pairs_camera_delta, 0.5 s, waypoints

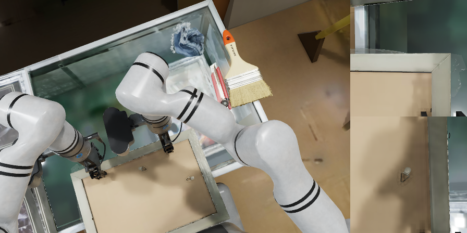R -25 66 721, 8 38 92, -33 -86 39, 41. L -197 130 709, 8 41 91, -34 -85 41, 41. Camera 755, 0 -20 -98

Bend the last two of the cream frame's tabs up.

R: position x=-1 y=+1 z=+2 rotation rx=+8.7 ry=-3.7 rz=+0.1 grip=+1 | L: position x=-7 y=+4 z=+3 rotation rx=+10.3 ry=-3.7 rz=+0.7 grip=+1
